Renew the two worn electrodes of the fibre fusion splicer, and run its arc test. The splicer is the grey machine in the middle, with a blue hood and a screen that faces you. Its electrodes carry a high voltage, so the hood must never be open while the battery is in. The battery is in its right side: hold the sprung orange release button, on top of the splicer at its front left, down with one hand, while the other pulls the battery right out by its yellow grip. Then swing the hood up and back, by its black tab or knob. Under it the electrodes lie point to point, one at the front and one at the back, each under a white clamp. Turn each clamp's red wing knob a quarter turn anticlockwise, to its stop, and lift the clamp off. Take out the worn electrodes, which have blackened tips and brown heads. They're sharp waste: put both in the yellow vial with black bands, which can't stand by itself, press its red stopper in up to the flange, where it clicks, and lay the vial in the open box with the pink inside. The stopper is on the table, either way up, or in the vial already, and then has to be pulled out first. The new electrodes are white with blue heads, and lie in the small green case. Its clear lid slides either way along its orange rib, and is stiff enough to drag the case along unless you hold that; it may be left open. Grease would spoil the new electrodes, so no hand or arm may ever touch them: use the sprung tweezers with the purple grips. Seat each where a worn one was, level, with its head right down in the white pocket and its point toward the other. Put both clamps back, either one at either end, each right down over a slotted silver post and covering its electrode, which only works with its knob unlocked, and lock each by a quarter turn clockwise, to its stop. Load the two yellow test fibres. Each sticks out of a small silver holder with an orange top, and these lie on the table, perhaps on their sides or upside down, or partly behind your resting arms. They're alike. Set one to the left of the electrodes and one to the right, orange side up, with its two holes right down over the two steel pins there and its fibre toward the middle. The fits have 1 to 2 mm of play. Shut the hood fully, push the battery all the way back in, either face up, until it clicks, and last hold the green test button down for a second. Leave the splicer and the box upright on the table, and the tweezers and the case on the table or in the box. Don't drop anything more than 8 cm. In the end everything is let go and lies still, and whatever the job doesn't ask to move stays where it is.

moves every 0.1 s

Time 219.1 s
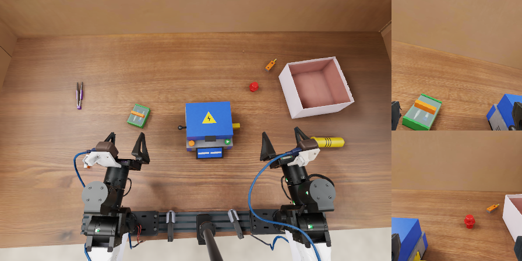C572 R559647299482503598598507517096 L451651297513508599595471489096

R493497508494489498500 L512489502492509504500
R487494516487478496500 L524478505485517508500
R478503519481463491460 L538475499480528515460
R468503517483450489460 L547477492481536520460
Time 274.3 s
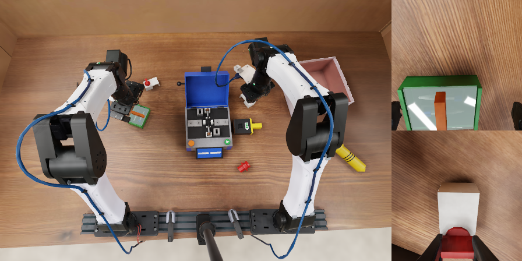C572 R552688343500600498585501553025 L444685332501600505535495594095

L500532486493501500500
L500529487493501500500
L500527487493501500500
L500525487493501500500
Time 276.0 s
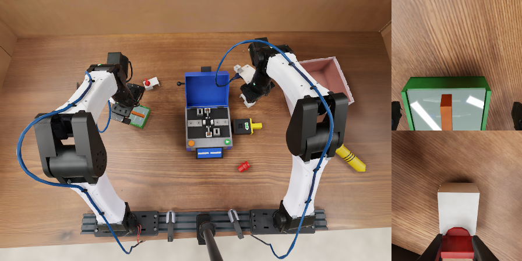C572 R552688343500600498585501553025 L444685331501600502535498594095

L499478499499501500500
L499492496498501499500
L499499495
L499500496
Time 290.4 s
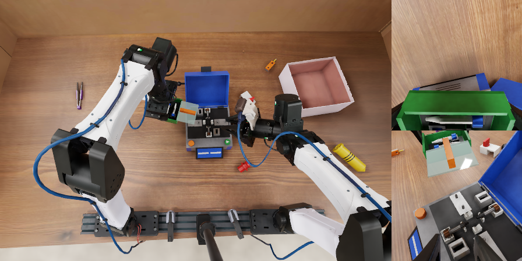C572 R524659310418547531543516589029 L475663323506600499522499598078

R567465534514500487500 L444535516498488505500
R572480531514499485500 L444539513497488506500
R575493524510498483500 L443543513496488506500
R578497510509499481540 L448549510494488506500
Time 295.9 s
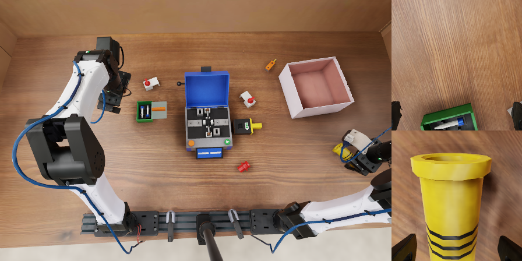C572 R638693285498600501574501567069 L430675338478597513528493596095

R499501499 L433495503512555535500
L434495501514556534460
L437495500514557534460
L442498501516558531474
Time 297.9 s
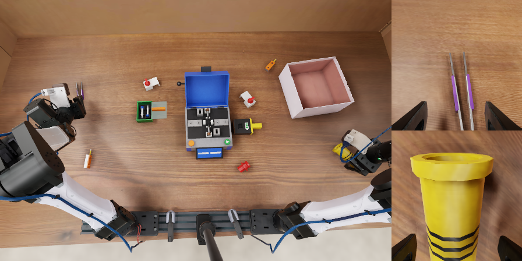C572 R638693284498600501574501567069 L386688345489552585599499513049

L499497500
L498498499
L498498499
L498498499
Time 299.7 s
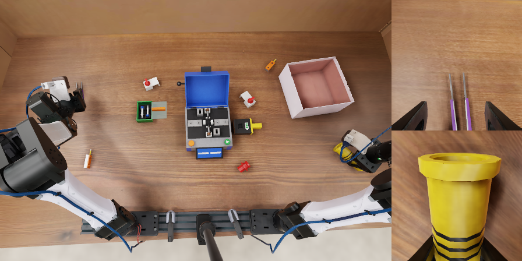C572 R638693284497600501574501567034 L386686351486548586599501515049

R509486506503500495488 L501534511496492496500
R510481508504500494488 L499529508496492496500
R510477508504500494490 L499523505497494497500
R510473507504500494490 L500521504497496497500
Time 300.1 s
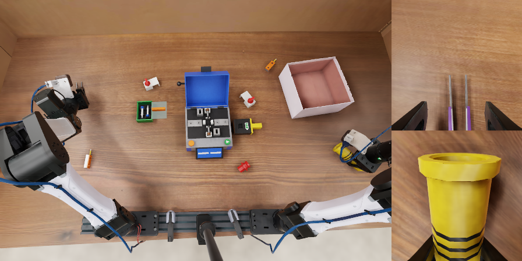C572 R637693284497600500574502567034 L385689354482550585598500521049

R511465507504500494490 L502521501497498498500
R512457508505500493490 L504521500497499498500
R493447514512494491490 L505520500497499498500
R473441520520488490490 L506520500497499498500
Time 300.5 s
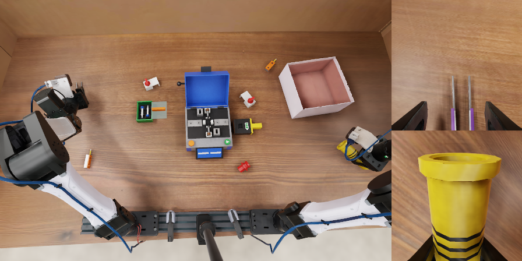C572 R636683285499600503572498569034 L385689355480550585597500522049

R446451525528481493490 L506520500497500498500
R430468527532475496490 L505520500497500497500
R421483530534472501490 L504517499498500498500
R417487533535470504490 L502508499
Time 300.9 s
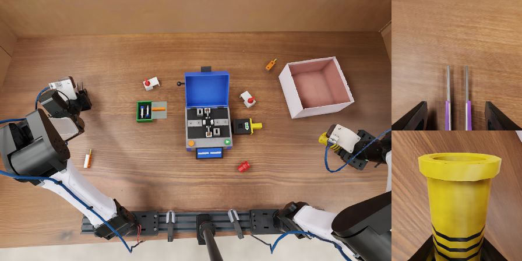C572 R614675293501594533553472580034 L386694354481552583597499523049

R420485542537469508490 L501502500
R421484548537468511490 L501502499
R421484549535469514490 L501502499
R417484545532470517490 L501502499
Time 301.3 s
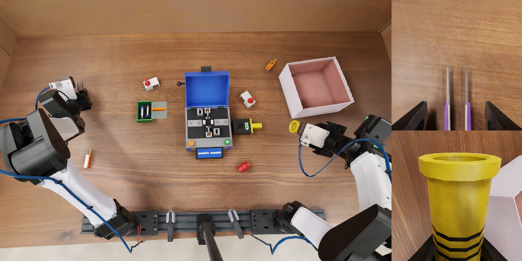C572 R590674309479576562527444578034 L386694355481551584597499523049

R413482532529472519490 L501502499
R411484520525473522490 L501502499
R409489499519475524490 L501502499
R410491485516476525490 L501502499
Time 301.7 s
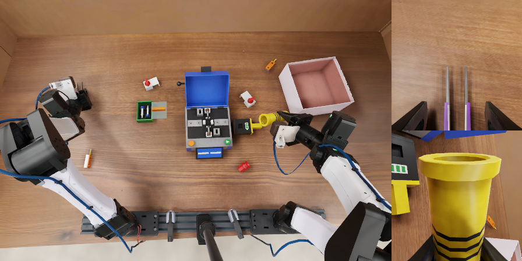C572 R563670318449549571514423562034 L386694355481551584597499523049

R426503479509480523490 L501502499
R443511481504484521490 L501501499
R468513486497491515490
R484507489494496511490
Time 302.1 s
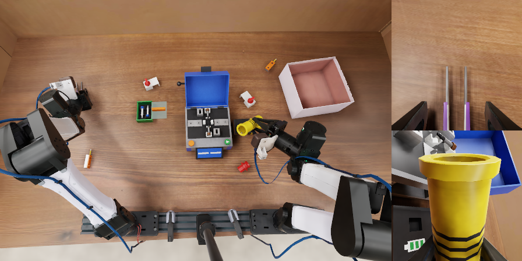C572 R546674314432533565517420558034 L386694355481551584597499523049

R495496495498499506490
R497494498500499504490
R497495498500499503490
R497495498
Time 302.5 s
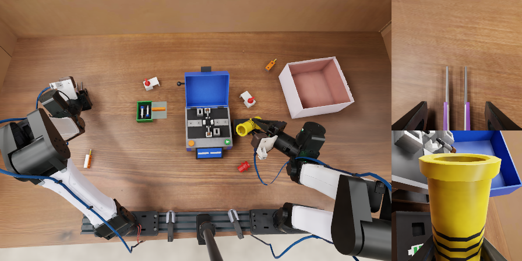C572 R545674314431532565519422559034 L386694355481551584597499523049

R498496498
R499497499
R500497500
R500497500
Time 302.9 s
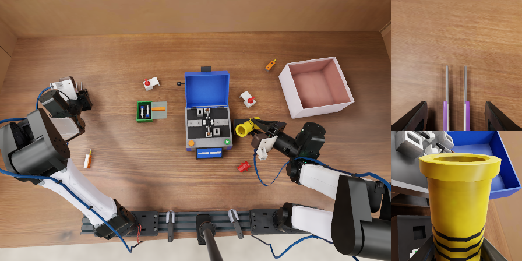C572 R545673313430531564520422560034 L386694355481552584597499523049

R500498500
R501498501
R501498501
R501498501
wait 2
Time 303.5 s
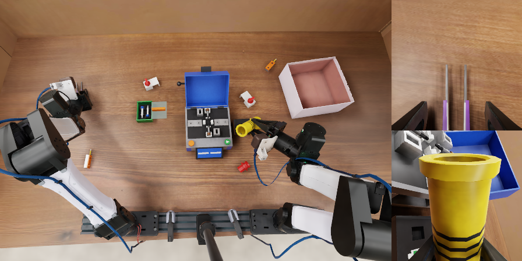C572 R545673313430531564520422559034 L386694354481552584597499523049

hold
hold
L500500500500500500474
L500500500500500500474
L500500500500500500488
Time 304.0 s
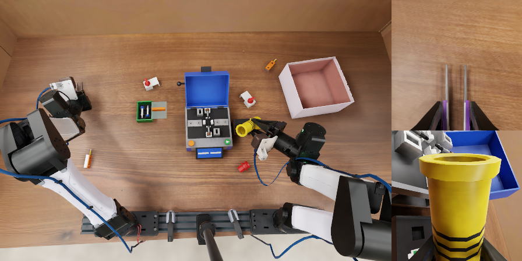C572 R545673313430531564520422559034 L386694354481552584597499523024

hold
hold
hold
L500500500500500500489
L500500500500500500489
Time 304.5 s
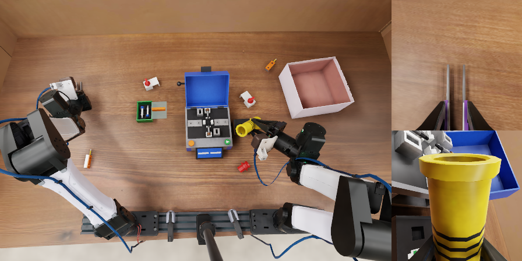C572 R545673313430531564520422559034 L386694354481552583597499523017

L500500500500500500494
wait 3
L499495501
L499491502501500501500
L498486502
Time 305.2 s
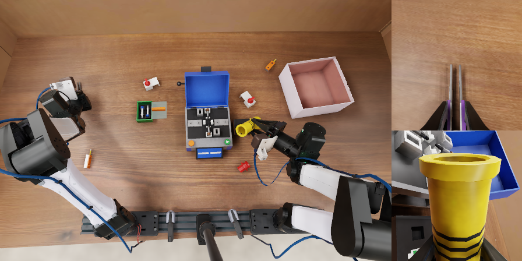C572 R545673313430531564520422559034 L386694354481552583597499523015

L498482503502500501500
L498478503503500501500
L498475504503500502500
L498466503504500502500
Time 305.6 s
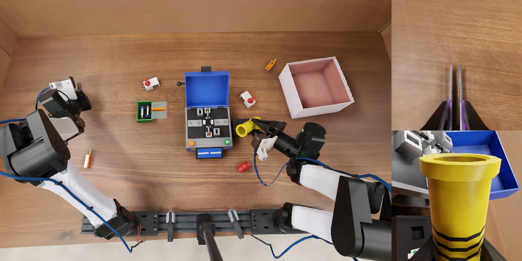C572 R545673313430531564520422559034 L386693354481553583597499523015

L498459503504500502500
L515448499501500502500
L533442494498501501500
L552446490497502501500
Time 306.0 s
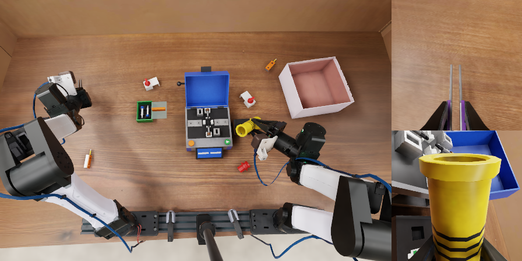C572 R545673313430531564520422559034 L395682352484558580598498521015

L560456487496502501500
L562472481492501500500
L562481479490500499500
L560480480492499500500
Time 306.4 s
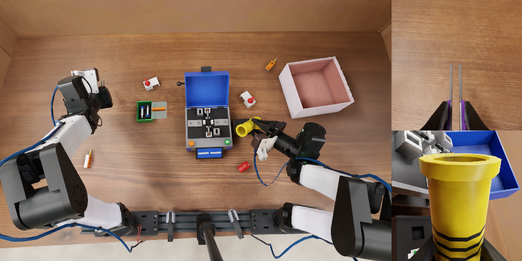C572 R545673313430531564520422559034 L419675345491568573599499513015

L560478481493499500500
L560479480492498500500
L560480481492497500500
L559477484494497500500
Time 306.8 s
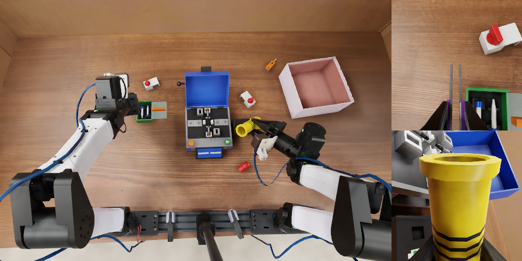C572 R545673313430531564520422559034 L444674334495580559600501507015

L559470490496496499500
L559465495498496499500
L561465496498496498500
L563468494497495498500
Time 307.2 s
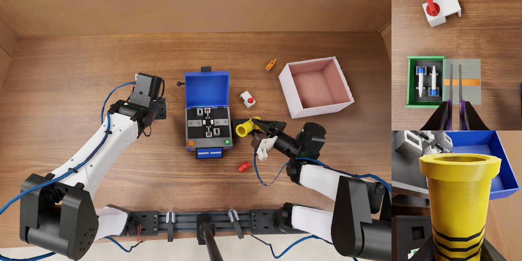C572 R545673313430531564520422559034 L467669326497587549600502503015

L565475493495495498500
L566480493494495498500
L567482492494496497500
L568482492494496497500
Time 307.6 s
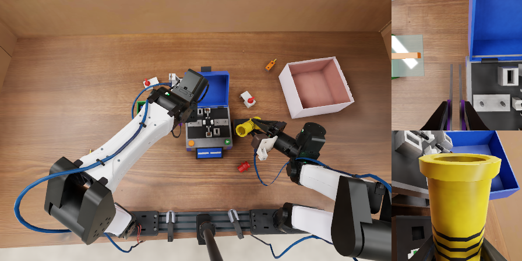C572 R545673313430531564520422559034 L490665319496593537600504499015

L569483491494496496500
L559491494495496496500
L550498496496496496500
L529506500498496497500
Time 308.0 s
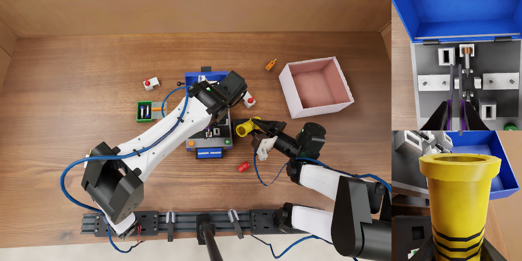C572 R545673313430531564520422559034 L509664315496595530600504499015

L515511503500496497500
L506506505501497497500
L502504503
L499504501
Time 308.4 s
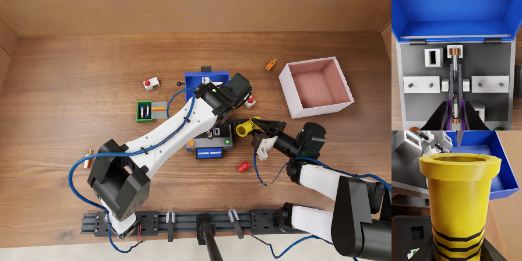C572 R545673313430531564520422559034 L511666315498595530600502501015

L500503501
L500502502
L500502502
L500502502
L500502502
L499502501
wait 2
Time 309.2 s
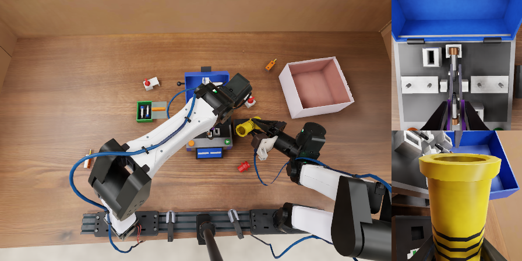C572 R545673313430531564520422559034 L512666315498595530600501501015

hold
hold
L500500500500500500504
hold
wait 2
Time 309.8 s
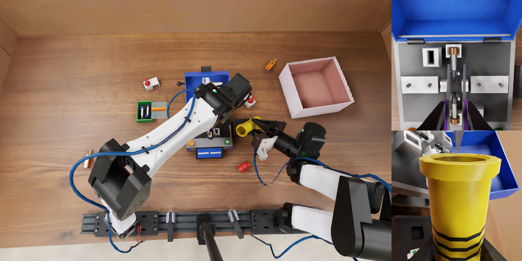C572 R545673313430531564520422559034 L512666315498595530600501501019

hold
hold
L499504501
L498508502499499499500
L497509501
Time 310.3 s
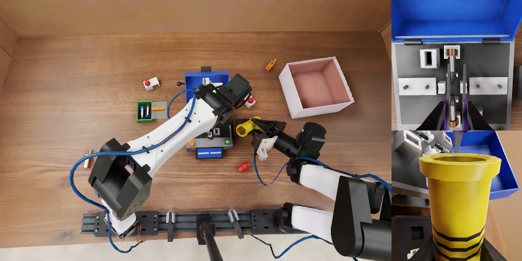C572 R545673313430531564520422559034 L512667315499595530600500501019

L496508501
L496505501
L496503502
L497502502
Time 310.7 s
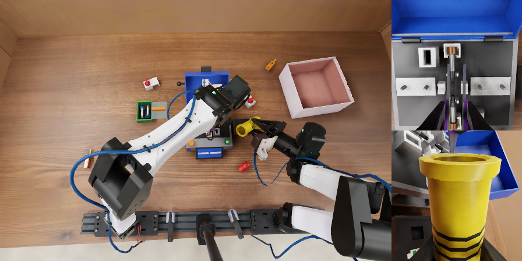C572 R545673313430531564520422559034 L512669315499596529600500501019

L497501502
L497501502
L497501502
L497501502
L498501501
hold
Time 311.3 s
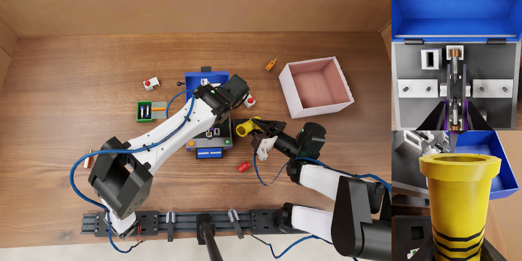C572 R545673313430531564520422559034 L511669316499596529600500502019

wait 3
L500504500
L499508500
L498509500
L498508500
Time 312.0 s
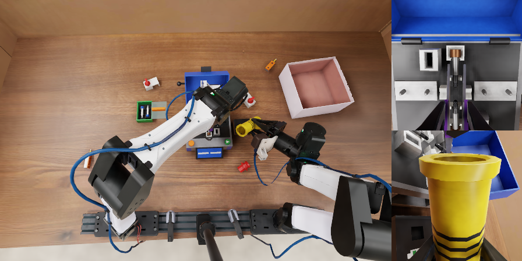C572 R545673313430531564520422559034 L511671316499596529600500502019

L499505500
L500503500
hold
hold
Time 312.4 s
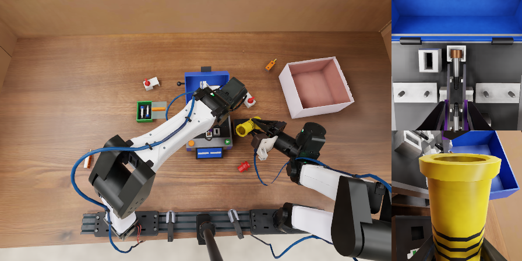C572 R545673313430531564520422559034 L511672316499596529600500503019

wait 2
L500500500500500500495
L500500500500500500495
L500500500500501500495
hold
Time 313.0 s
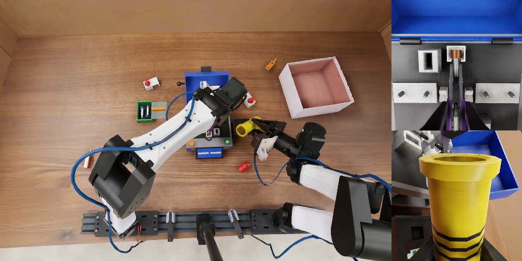C572 R545673313430531564520422559034 L511672316499596529600500502015

hold
hold
hold
hold
